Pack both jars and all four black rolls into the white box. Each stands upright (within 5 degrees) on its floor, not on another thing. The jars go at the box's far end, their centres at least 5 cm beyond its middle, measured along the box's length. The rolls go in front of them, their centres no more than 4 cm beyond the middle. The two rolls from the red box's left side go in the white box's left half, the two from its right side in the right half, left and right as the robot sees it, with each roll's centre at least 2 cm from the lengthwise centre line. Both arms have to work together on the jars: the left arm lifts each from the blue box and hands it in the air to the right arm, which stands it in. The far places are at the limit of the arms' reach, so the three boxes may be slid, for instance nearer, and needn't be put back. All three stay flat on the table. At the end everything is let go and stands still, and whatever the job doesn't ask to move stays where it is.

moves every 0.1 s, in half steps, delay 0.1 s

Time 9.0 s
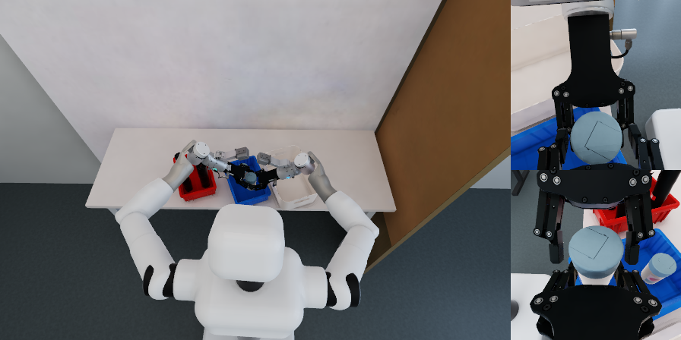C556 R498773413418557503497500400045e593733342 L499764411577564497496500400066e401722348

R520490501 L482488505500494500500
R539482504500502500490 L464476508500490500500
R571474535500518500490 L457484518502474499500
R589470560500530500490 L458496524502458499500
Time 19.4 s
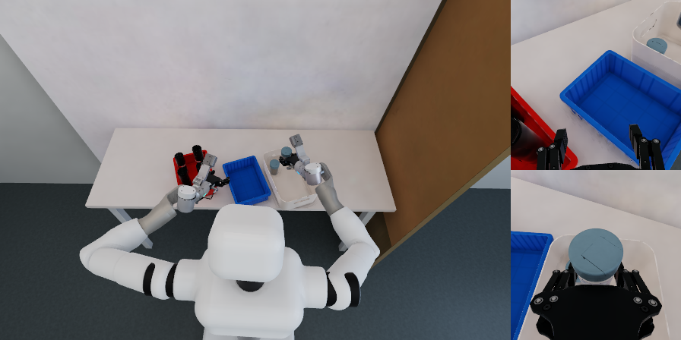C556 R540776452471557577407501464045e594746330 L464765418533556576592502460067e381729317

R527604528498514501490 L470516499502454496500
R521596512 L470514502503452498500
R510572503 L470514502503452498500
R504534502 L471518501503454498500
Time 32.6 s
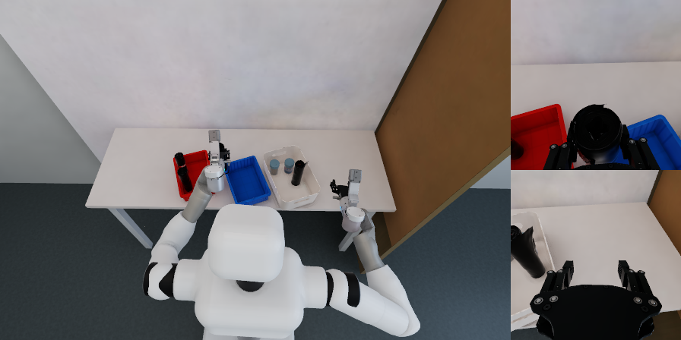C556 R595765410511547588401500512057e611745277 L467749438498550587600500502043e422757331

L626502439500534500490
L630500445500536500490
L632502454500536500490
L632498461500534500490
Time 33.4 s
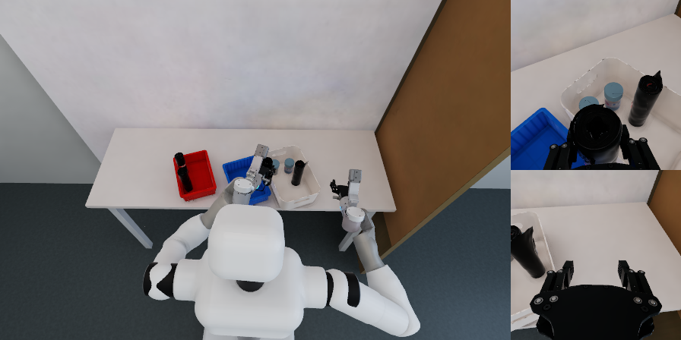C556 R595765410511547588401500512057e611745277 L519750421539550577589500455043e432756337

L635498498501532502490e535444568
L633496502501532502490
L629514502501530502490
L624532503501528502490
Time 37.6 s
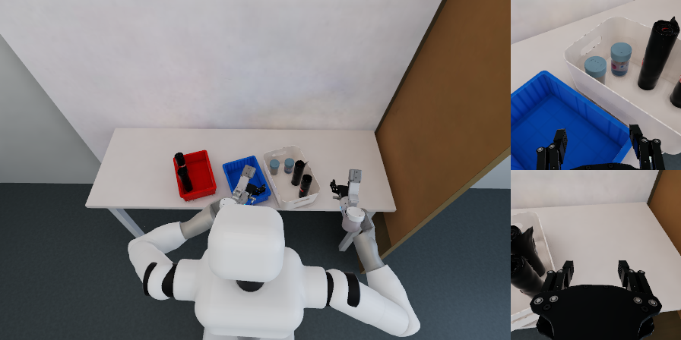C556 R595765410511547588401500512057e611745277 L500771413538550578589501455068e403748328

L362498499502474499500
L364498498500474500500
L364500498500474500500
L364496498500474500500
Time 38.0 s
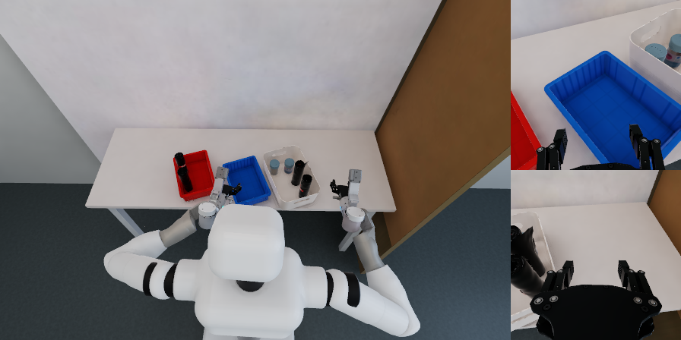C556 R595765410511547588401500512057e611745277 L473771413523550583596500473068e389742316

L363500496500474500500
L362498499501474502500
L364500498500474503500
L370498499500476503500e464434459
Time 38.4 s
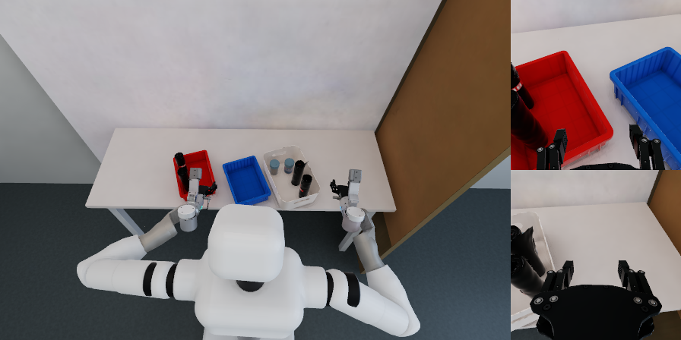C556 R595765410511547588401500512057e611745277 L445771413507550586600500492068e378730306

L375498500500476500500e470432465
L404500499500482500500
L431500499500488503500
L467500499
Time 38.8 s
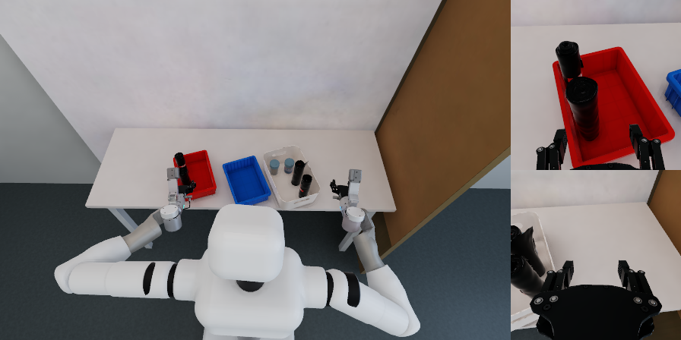C556 R595765410511547588401500512057e611745277 L423771413494550586600500507068e372718301

L490498500
hold
hold
L501506512
L500512524
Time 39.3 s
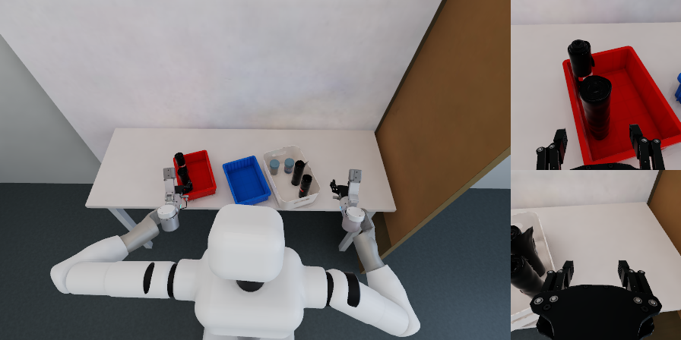C556 R595765410511547588401500512057e611745277 L420771413493550586600501508068e372717300

L498524546
L496534561
L496536564
L495532559
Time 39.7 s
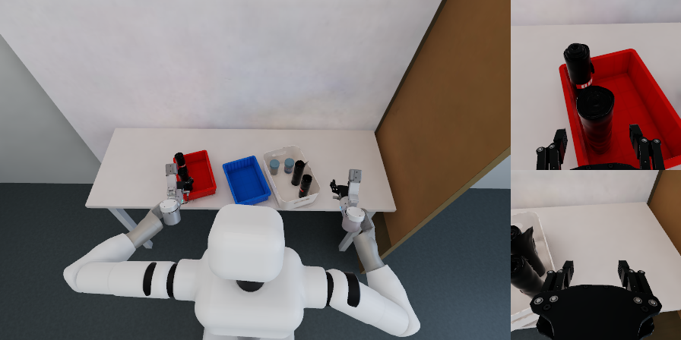C556 R595765410511547588401500512057e611745277 L420776422493550586600501508068e375726303

L496526547
L498520536
L501512519500500500460
L501506509500500500460
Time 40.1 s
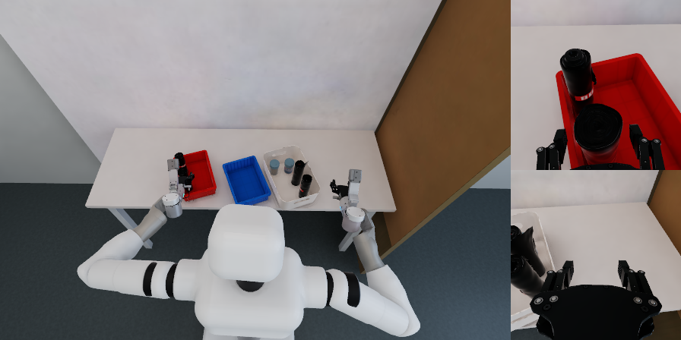C556 R595765410511547588401500512057e611745277 L419781431493550586600500508062e379733308

L502502503500500500471
L504502502500500500485
L503502500500502500485
L503502500500502500485
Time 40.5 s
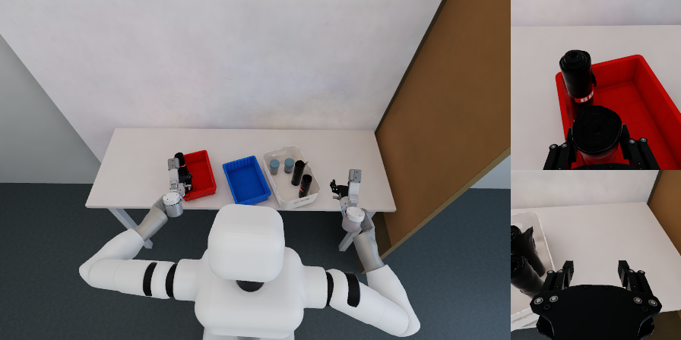C556 R595765410511547588401500512057e611745277 L419781432492550586600500509044e380733308

hold
hold
hold
L504480499
L509460499
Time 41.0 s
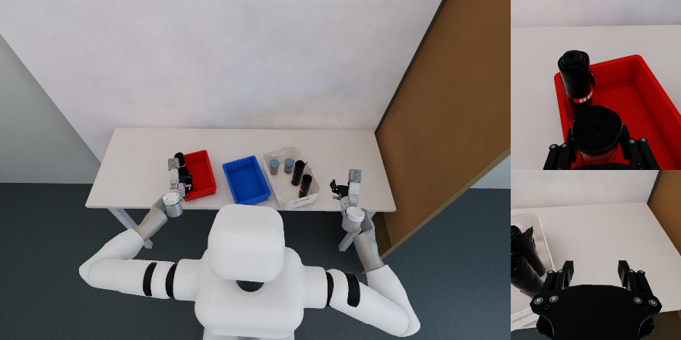C556 R595765410511547588401500512057e611745277 L419781431493550586600500508044e380733309

L520416503
L526382506
L560376509504508499490
L587390510504514499490
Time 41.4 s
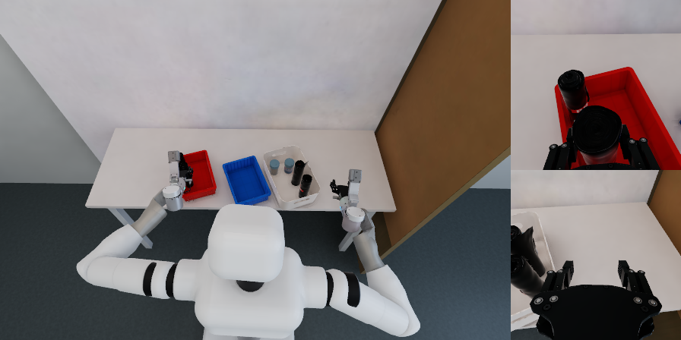C556 R595765410511547588401500512057e611745277 L423767431493552585600501508044e380731311

L618426508505522497490
L632452507506524498490
L640474504502526499490e553544555
L643474505502526499490
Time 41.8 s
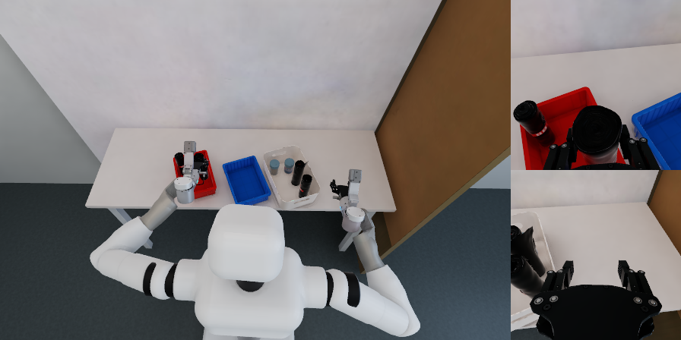C556 R595765410511547588401500512057e611745277 L446755432505551586600501494044e386735320

L637474507502526499490
L637476507502526499490
L636474505502526499490
L637476504502526499490
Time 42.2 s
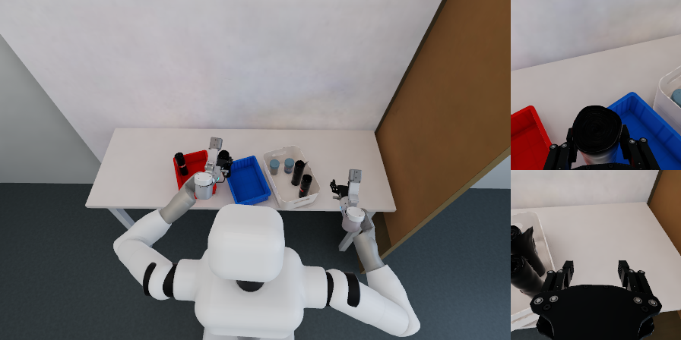C556 R595765410511547588401500512057e611745277 L473752433520551584597501476044e398741332

L636476505502524499490
L636476505502524499490
L636476505502526499490
L636476505502526499490
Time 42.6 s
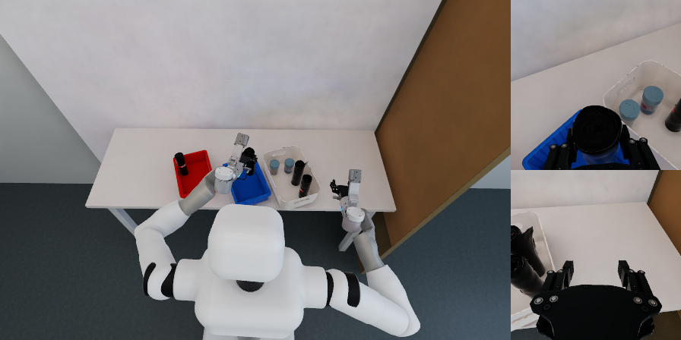C556 R595765410511547588401500512057e611745277 L500748433535550579591500459044e412742343

L634480506500526500490e583488545
L634482503500526500490e583482542
L612528502500520497490
L588568504502516499490
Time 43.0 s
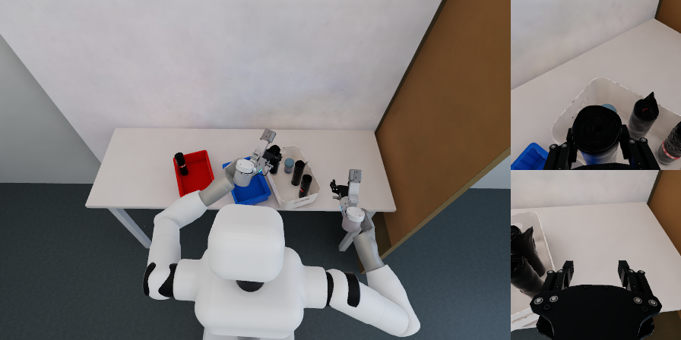C556 R595765410511547588401500512057e611745277 L527746434549550572583500444044e426740351

L544612501498508501490
L516620499
L499600498
L498570497
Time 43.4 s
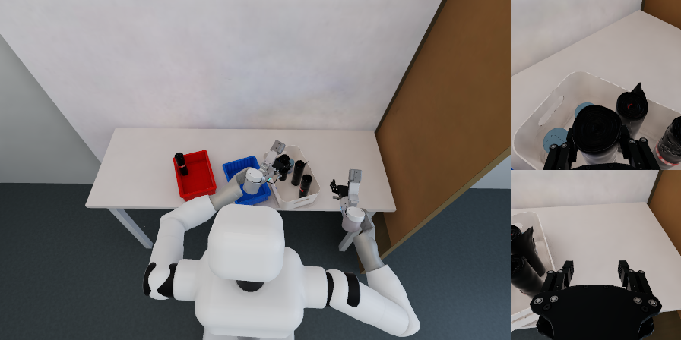C556 R595765410511547588401500512057e611745277 L535765435553549569579500439044e431742350

L498528501
L500510500
hold
L500496500
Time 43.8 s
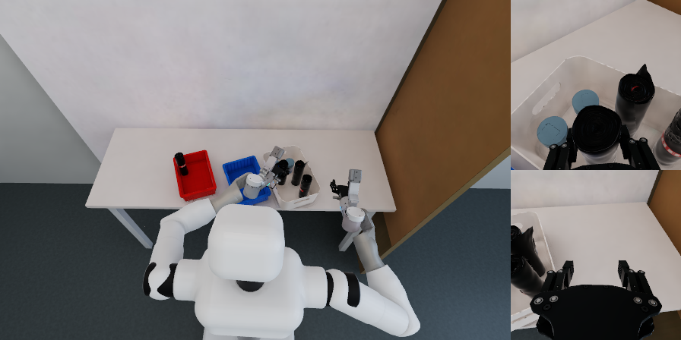C556 R595765410511547588401500512057e611745277 L535772434553550569580500439044e430744349

L500496500
L500496500
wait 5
L500512500
L500524500
L499542498
L500548497
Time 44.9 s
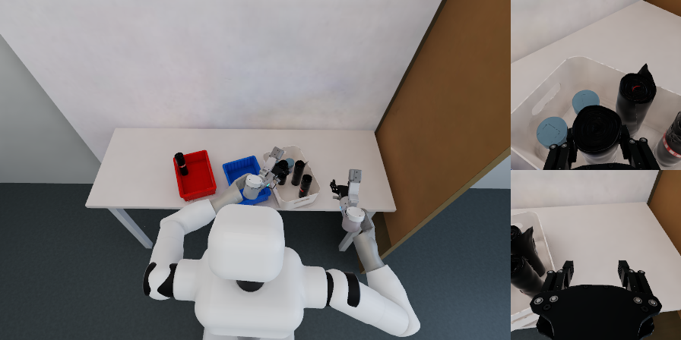C556 R595765410511547588401500512057e611745277 L535774435553549569580500439044e430744348

L502540496
L502532496
L503518498500500503525
L502512496500500503525
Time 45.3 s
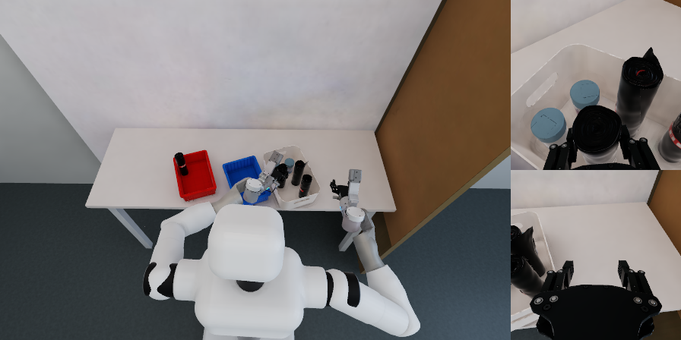C556 R595765410511547588401500512057e611745277 L535781435553549569580500440045e431746347

L503504498500500500520
L502504499500500500505
L500506497
L500506497
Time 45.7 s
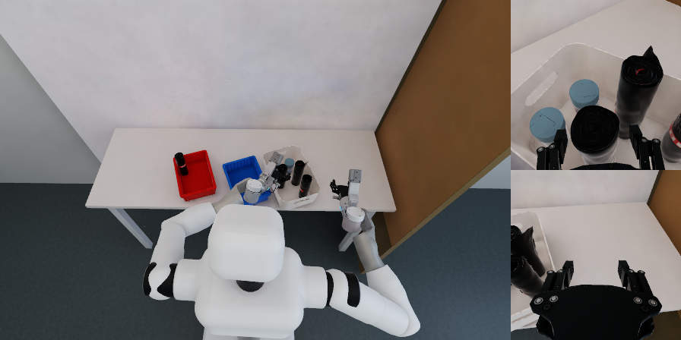C556 R595765410511547588401500512057e611745277 L535781435552549570580500440067e431746347

L500504497
L500502500
hold
L491488487
L482474474
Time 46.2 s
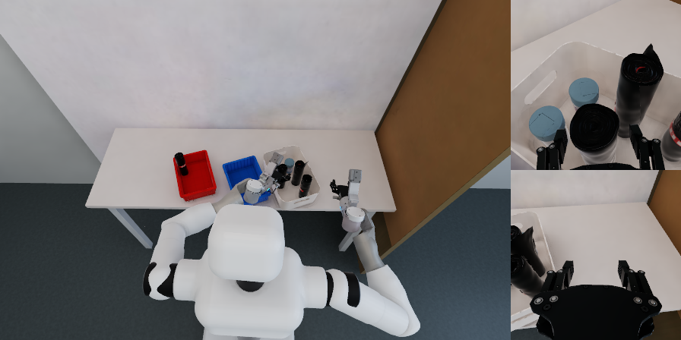C556 R595765410511547588401500512057e611745277 L535781434552550569580500440067e430746347

L449454465500496500500
L422444459500492500500
L393456477500486497500
L376476494500480497500
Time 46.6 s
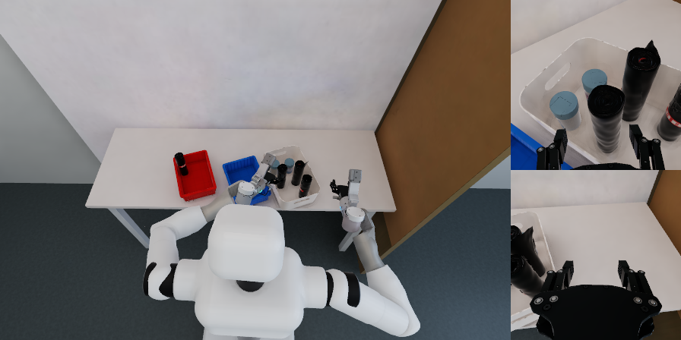C556 R595765410511547588401500512057e611745277 L523773427549550571582501443067e420746343

L362494509500476500500
L369496511500476500500
L365496514500476500500e439500448
L365496514500476500500e442496445
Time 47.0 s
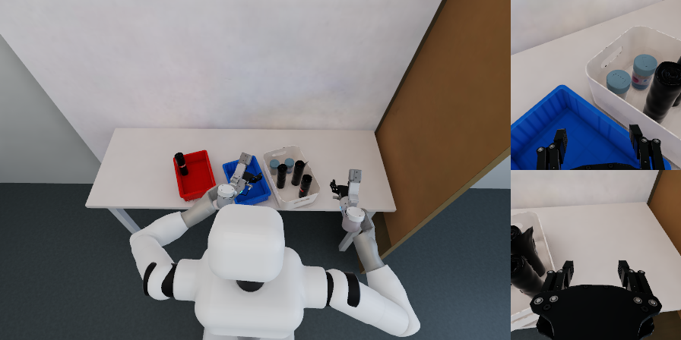C556 R595765410511547588401500512057e611745277 L497772429537550578590500457067e405746334

L364498512500474500500
L365498514502474499500
L365496514502476499500
L364498512500474500500
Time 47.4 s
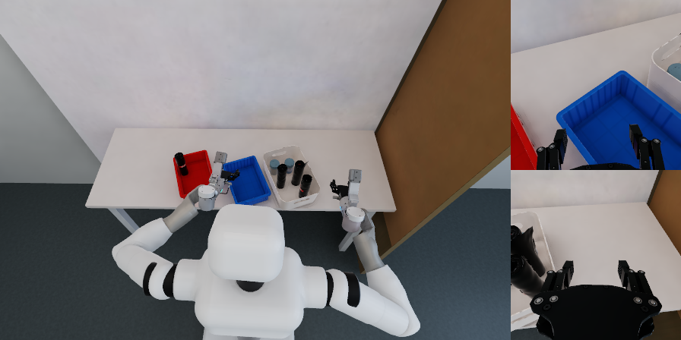C556 R595765410511547588401500512058e611745277 L470772431523550584596500473067e394743324

L364496512500474500500
L364496512500476500500
L363496513501476502500
L363498513501474502500e470476465
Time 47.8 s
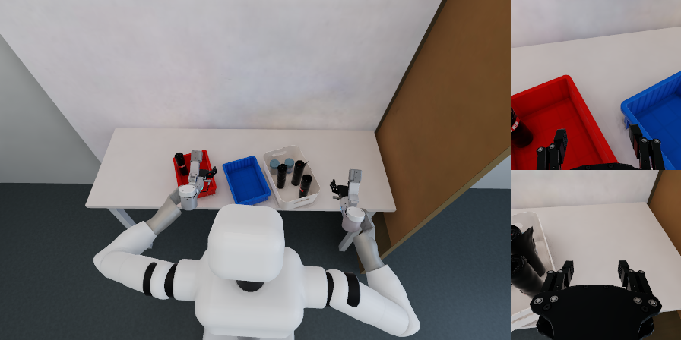C556 R595765410511547588401500512058e611745277 L444771434509550586600500490067e385737316

L370498513500476500500e478480469
L376498511500476500500
L402496510501482502500
L431496507501488502500
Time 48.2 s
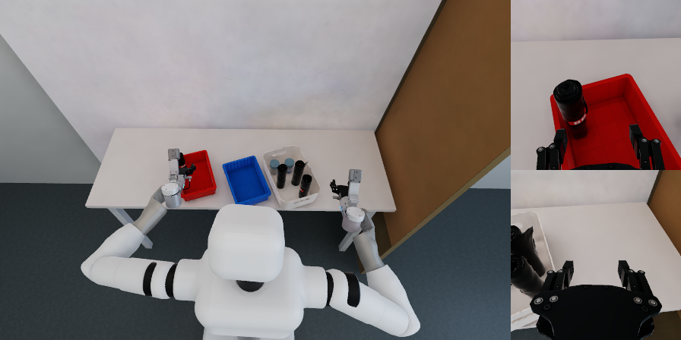C556 R595765410511547588401500512058e611745277 L419771436494550586600500506067e381733311

L465498503500494500500
L487498502
L497496502
L498496501
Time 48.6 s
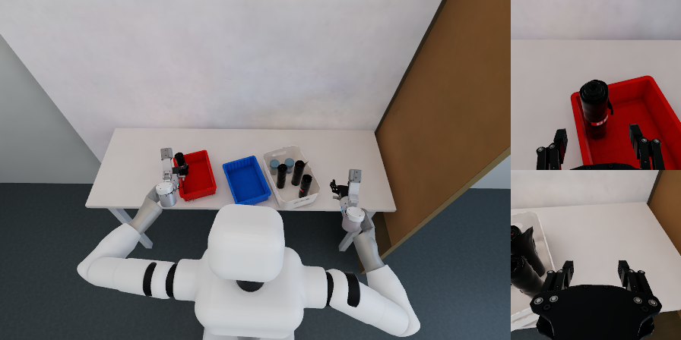C556 R595765410511547588401500512058e611745277 L413771437491550586599501510067e380732310

L498496501
L498496501
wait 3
L499510520
L496522539
L495540562
L492548579
L495542569
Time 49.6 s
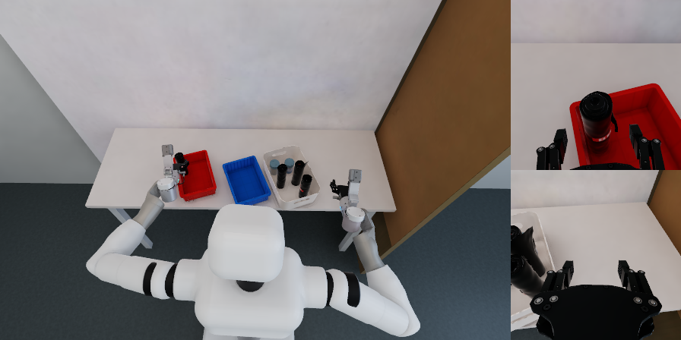C556 R595765410511547588401500512058e611745277 L412776446491549586599500510067e384736315

L495534555
L498520528500500500461
L500508510500500500461
L502502503500500500472
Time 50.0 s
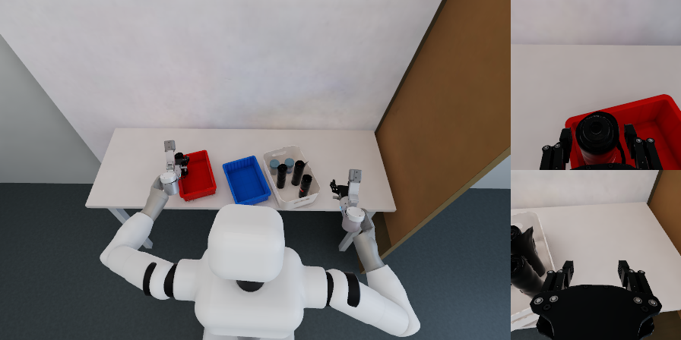C556 R595765410511547588401500512058e611745277 L411781455491550586599500510049e390739323

L501502502500500500488
L503502500500500500488
L503502500500500500488
L506480498
L509458499
